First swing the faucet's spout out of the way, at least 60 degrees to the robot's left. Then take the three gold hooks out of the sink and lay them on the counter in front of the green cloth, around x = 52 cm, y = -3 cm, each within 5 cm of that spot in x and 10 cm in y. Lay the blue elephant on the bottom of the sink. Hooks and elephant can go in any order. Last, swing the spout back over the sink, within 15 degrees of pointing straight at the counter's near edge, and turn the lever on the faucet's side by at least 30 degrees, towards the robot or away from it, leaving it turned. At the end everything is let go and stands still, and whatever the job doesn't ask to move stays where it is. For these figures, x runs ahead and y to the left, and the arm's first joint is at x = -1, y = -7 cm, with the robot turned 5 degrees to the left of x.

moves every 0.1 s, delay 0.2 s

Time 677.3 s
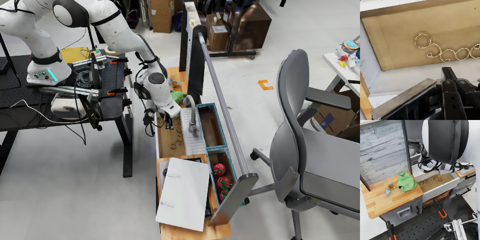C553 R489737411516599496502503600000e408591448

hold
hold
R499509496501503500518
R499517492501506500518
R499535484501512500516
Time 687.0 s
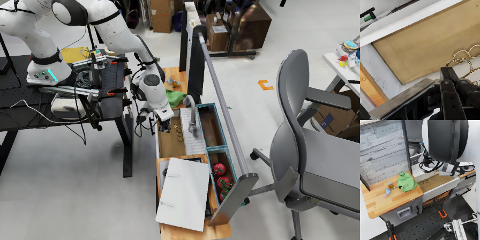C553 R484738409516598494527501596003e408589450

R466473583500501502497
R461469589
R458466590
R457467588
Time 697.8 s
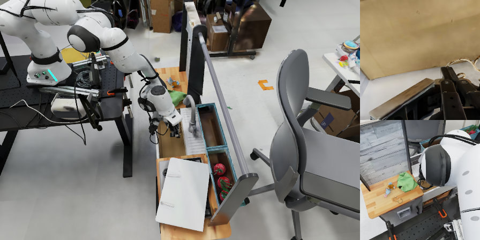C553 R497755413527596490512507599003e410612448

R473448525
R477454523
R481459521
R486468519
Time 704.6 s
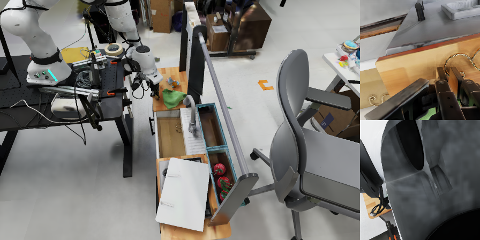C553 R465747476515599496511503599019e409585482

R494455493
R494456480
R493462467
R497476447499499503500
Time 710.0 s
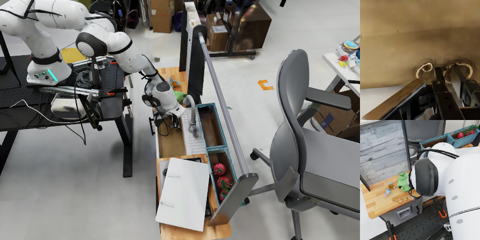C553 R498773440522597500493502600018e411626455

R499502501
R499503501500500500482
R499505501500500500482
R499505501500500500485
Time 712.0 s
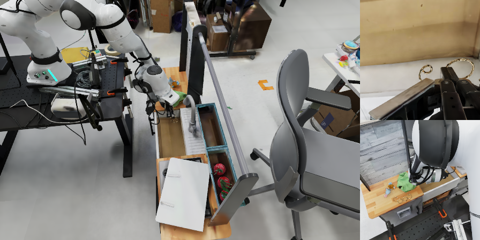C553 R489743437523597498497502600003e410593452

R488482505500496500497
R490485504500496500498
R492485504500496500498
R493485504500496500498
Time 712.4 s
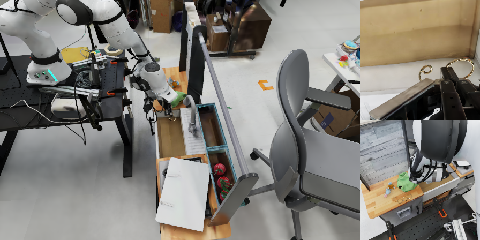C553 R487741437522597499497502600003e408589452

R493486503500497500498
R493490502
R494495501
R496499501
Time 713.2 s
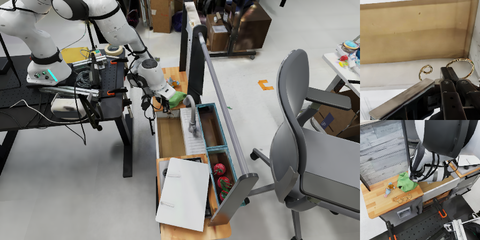C553 R485736438522598499493502600003e407584452

R503503499
R503503499
R503503499
R503503499
R503503499
R503503499
R503502499
R503502499
R502501500
hold
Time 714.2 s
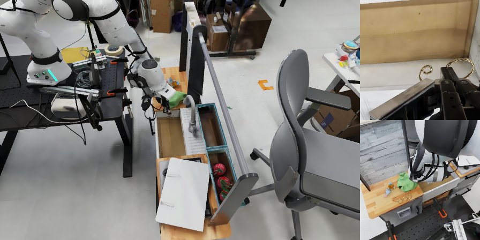C553 R485737438522597499493502600003e407585452

hold
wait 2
R494498507
R489496514500500501498
R477493528500500502498
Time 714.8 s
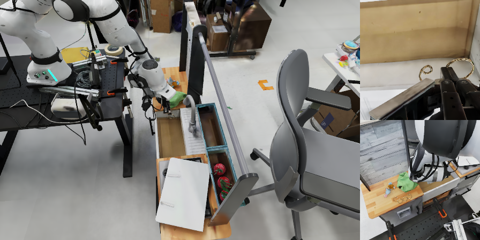C553 R486737438523597499494502600003e407585452

R466489541500500504498
R456484551500500505498
R450478555500500505498
R451477548499500505498
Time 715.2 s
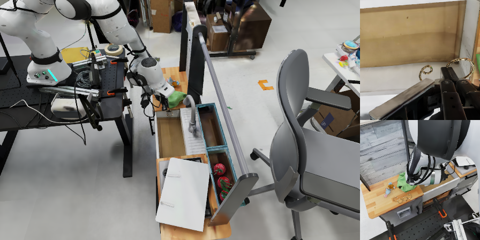C553 R481738448521598501493501600003e408583456

R453479539498501505498
R462493525498502504498
R471508515498502503498
R480521505499502502498
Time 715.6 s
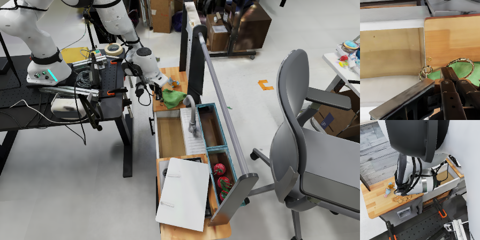C553 R470736463517599501492500600003e407579464

R487532499
R492531495
R498528494
R501518494
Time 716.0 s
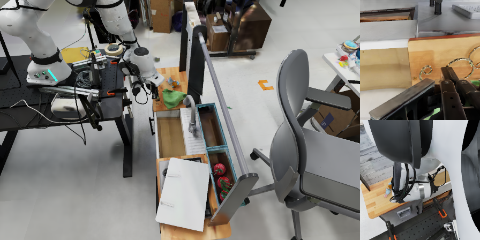C553 R465743466515599501492500600003e408581467

R503509494
R502503494
R500502495
R498502495
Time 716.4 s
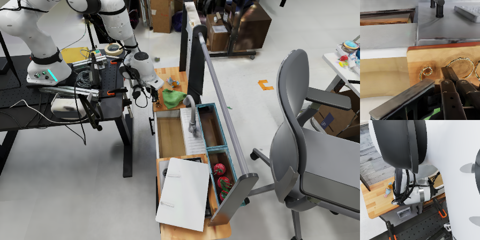C553 R466747466516599501492500600003e410585467

R498502495
R498502496
R498502497
R498502498
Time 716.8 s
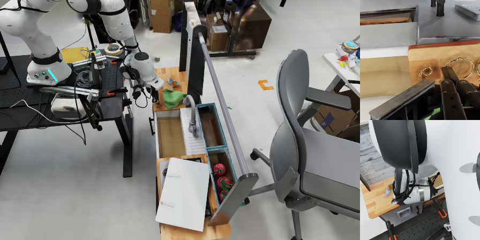C553 R466747465516599501494500600003e410586467

R498502499
R498502500
R498501500
R498501500
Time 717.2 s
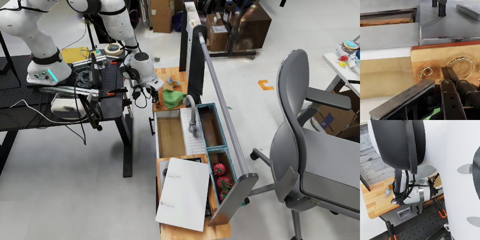C553 R466747465516599500494501600003e410586467

R498501500
R498501500
R498492500500500501540
R497482500500500501540
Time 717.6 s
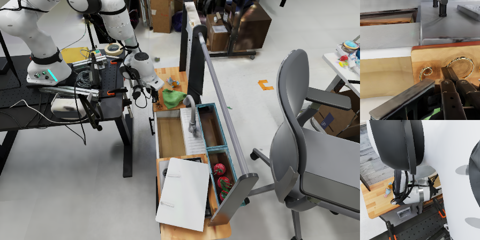C553 R466747465516599500493501600003e410586468

R498465503500501500540
R500447506500503499540
R505441520500508499540
R507441532500514500540
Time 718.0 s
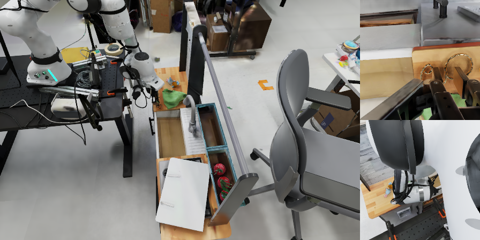C553 R466745465516599500494501600031e409583470

R513453550500521500540
R518465562501526500538
R523475570501530499530
R529482571500532498521
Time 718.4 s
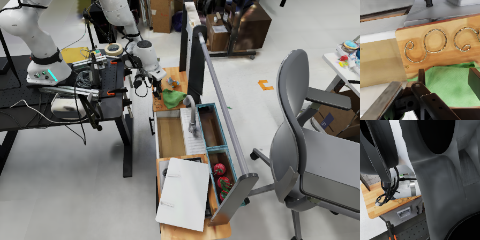C553 R471733476515599497509502600066e405576482

R532486565500532498513
R534490560500531498500
R532494548500527498500
R529497538500524498500
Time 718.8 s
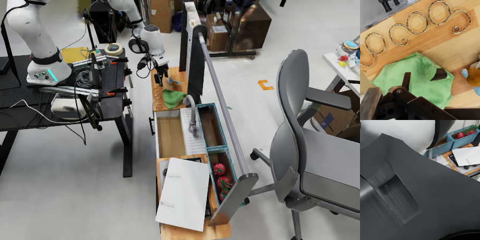C553 R477729499514599493538501593087e400576502

R524498524500519498500
R519499516500515498500
R513499506500511499500
R509498501500507499500
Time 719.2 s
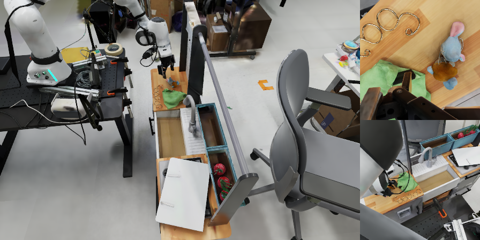C553 R483728510514599490554501584087e397580513

R506497498500505499500
R504496498500504499500
R503496499500504500500
R503496500501504500500
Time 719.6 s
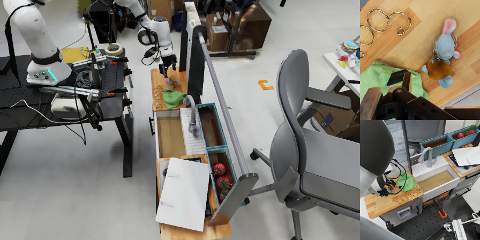C553 R485729510514598489556501583087e397582515

R502496500501503500500
R501497500
R500498499
R499498499
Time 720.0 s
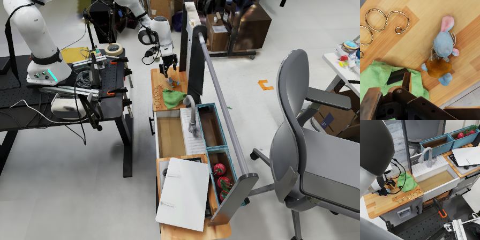C553 R486728511514598489559500581087e397582515

R499498499
R499498500
R499498500
R499498500
R499498501
R499498501
R499499501
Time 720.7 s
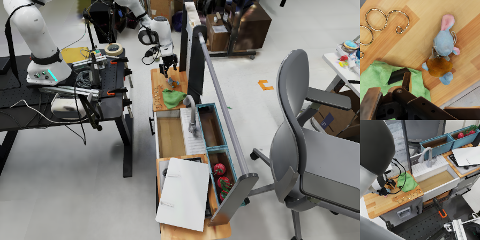C553 R486728510514598489560500580087e397582515

hold
hold
R498500501
hold
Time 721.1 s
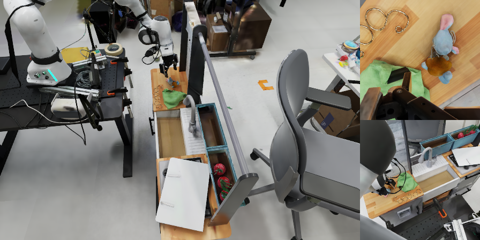C553 R486728510514599490559500580087e397582514

hold
hold
hold
hold
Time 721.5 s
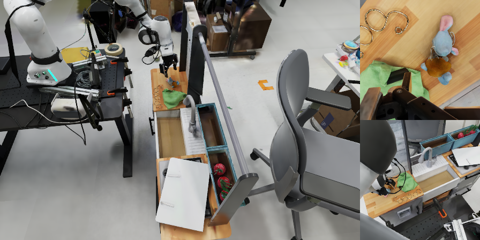C553 R486728511513599490559500581087e397582514

R500501498500503500500
R500501498501505501500
R502503497502510502500
R505504496504514503500
R509505496506519504500
R513506497507523504500
R515511498508526505500
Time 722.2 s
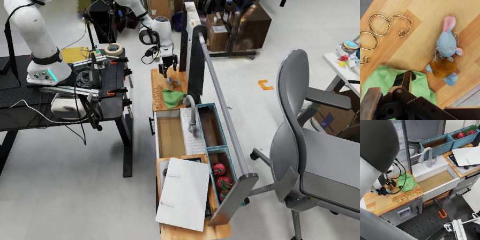C553 R485728508509599490567501574087e398582513

R517516499509528505500
R517528501507524504500
R516540502506521503500
R513548504504514501500
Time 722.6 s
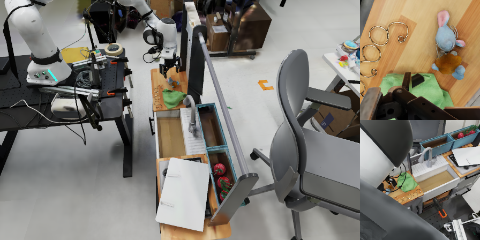C553 R487728506501600496584501555087e401584509

R511553506502508500500
R510547507501505499500
R511539507501503498500
R512528507501503498500
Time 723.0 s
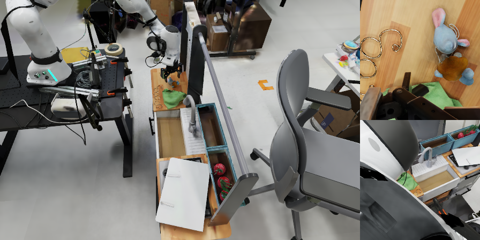C553 R487739505498600499588503547087e404591507

R512519506501502497500
R512513505501502497500
R510511504501502497500
R509511504501502498500
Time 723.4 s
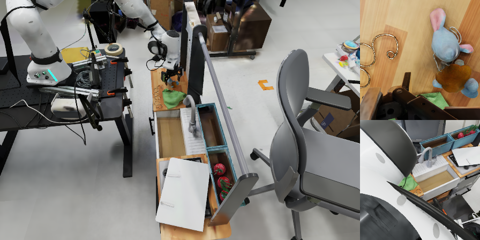C553 R488743506498600499589503546087e405596507

R508511504501502498500
R507511503
R505509501
R504505500
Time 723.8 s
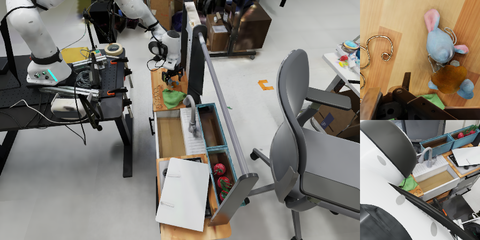C553 R489744507498600500589502545087e406598507

R502501499
R501498499
R500497499
R499497498
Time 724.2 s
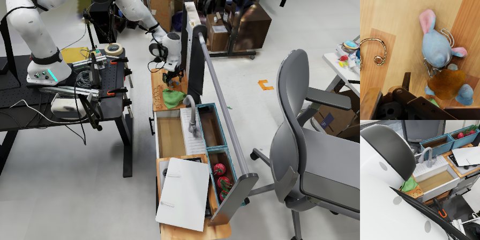C553 R490746507499600500589500545087e406600507

R499497498
R498497499
R498498500
R497498500
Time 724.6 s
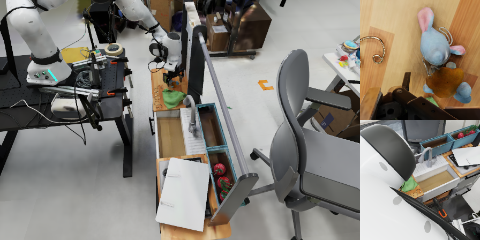C553 R491746507500600500590500545087e406600507

R497498501
R497498500
R497498500
R498498500
R497498499
R497498499
R497498499
R498499500
hold
R499499500500500500460
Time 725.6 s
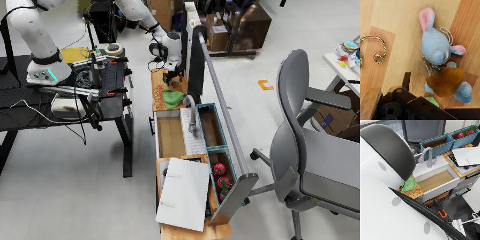C553 R490746507500600500589501545087e406600508

R499500500500500500460
R500500500500500500460
R500500500500500500460
R500500500500500500460
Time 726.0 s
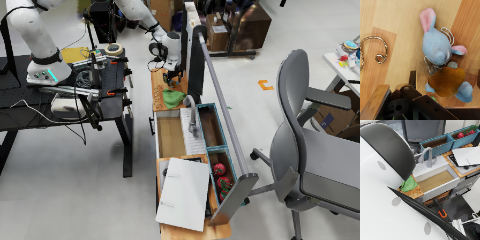C553 R490745507499600499589501545066e406600508

R500500500500500500460
R500500500500500500460
R500501500500500500460
R500501500500500500460
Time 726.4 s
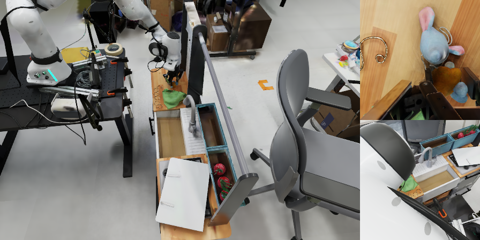C553 R490745507499600500589501545041e406600508

R500501500500500500460
R500501500500500500460
hold
hold
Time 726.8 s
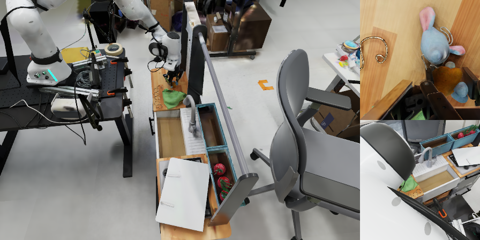C553 R490745507499600499590501545040e406600508

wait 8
R501493500500500500461
R501486500500500500462
R500472499500500500462
R498459497
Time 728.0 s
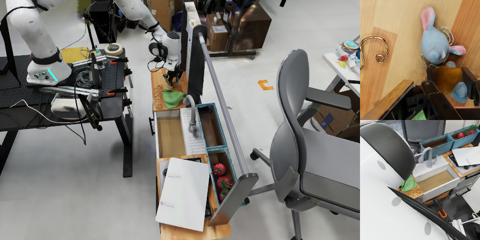C553 R490745507500600500590501545039e405598508

R490449492
R483445487
R477451483
R473458480
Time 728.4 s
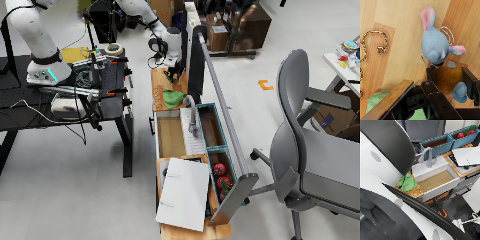C553 R491735506502600500590499544038e404591507

R475469483
R479477486
R486485491
R491490495
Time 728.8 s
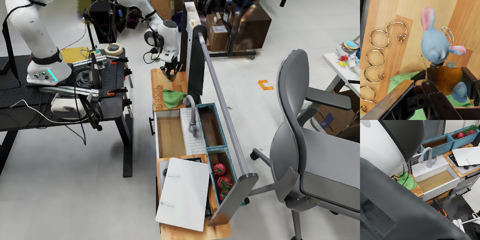C553 R486725501500600500590500543038e401581506

R496493497
R498494498
R500495498
R501494497
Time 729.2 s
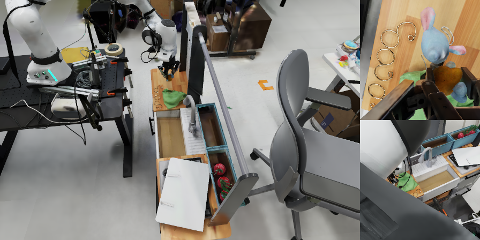C553 R483724500499600501590501543038e400578506

R501495497
R501496498
R500498499
hold
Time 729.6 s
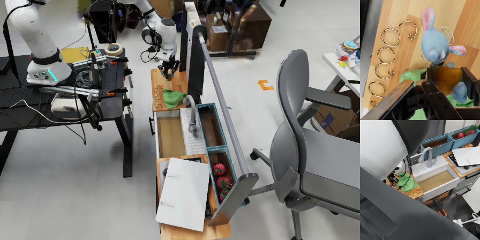C553 R484723500499600500590501544038e399577506

R500501499500500500466
R500501500500500500472
R501501500500500500479
R500500500500500500486
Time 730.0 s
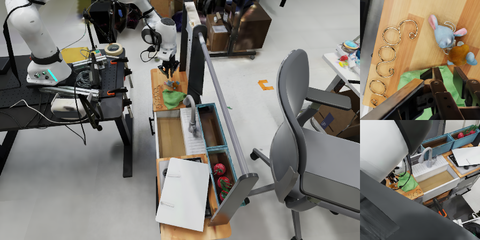C553 R483723500499600500589501545015e399577506

R500500500500500500491
hold
hold
R500500500500500500540
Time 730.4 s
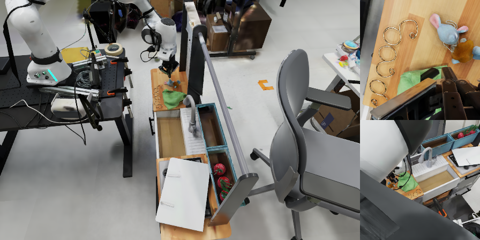C553 R483723500499600500589501545000e399577506

R500500500500500500540
R500500500500500500540
R500500500500500500540
R500500500500500500540
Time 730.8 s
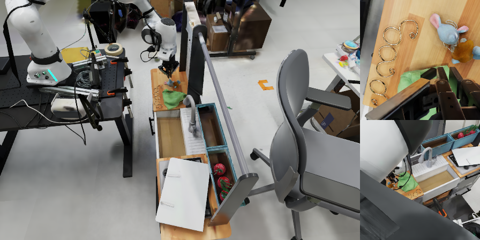C553 R483723500499600500589501545020e399577506

R500500500500500500540
R500500500500500500540
R500500500500500500540
R500500500500500500532
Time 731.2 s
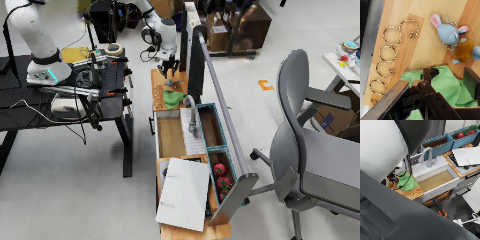C553 R483723500499600499589501545054e399577506

R500500500500500500524
R500500500500500500515
R500500500500500500506
hold
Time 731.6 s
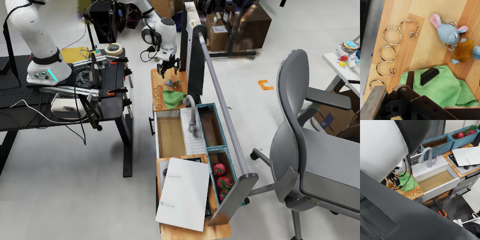C553 R483723500499600499589501545087e399577506

hold
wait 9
R501501501500497500484
R503502502500494500484
R505505504500488500486
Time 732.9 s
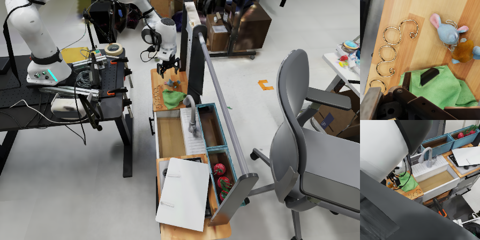C553 R483723500499600499589501545084e399577506

R508508507501484500500
R512511510501478500500
R517515511502474500500
R520517511502473500500
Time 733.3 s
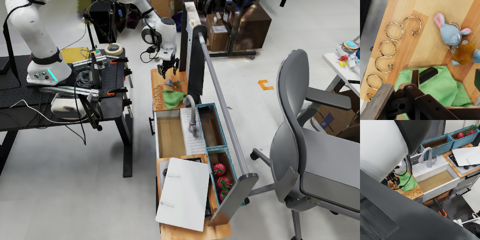C553 R483723501499600498582502558070e400577505

R522520510502473500500
R522523509502472500500
R522526510502471500500
R521536510502475500500
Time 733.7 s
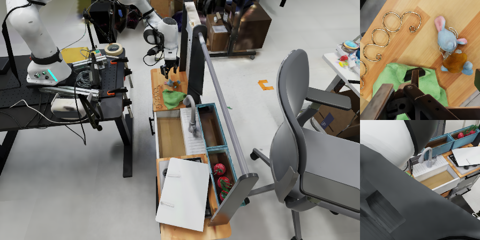C553 R486725503499600499562502578070e402580503

R519545509501478500500
R516551506501486499500
R514555504501492499500
R512549503501496499500
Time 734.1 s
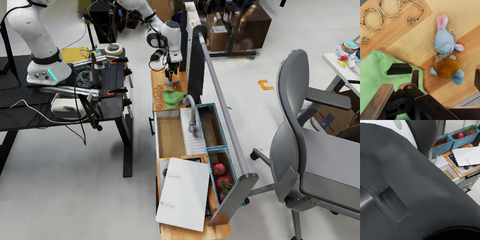C553 R489732505499600499543501590070e405586502

R512541503
R511528503
R511519503
R510513503
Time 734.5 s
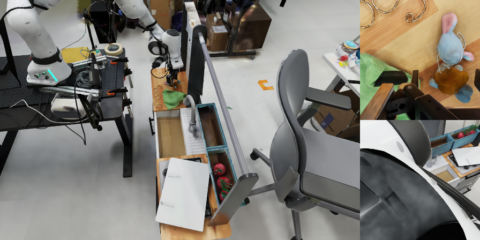C553 R489743505499600498540502592070e407594501

R509510503
R507510502
R506511502
R504510501
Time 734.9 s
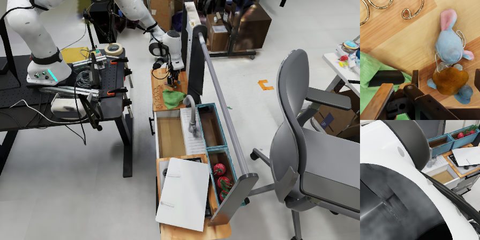C553 R491743506500600499540501592070e408597501

R503508501
R502504501
hold
R500499501
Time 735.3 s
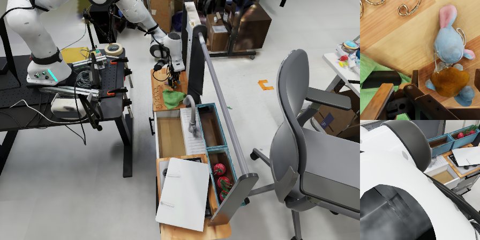C553 R492746506500600500540500592070e409599500

R499498501
R498498500
R497498500
R497498500
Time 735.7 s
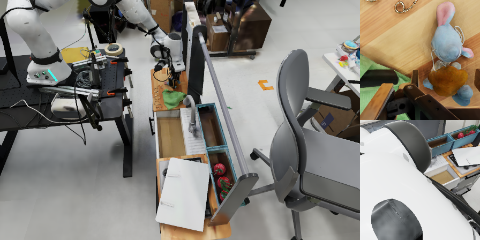C553 R492746506501600500539500592070e409600500

R498498499
R498498499
R498498499
R499498499
R499498499
R499498499
R499498499
R499498499
R499498499
R498499499
R498499499
R498499499
R498500499
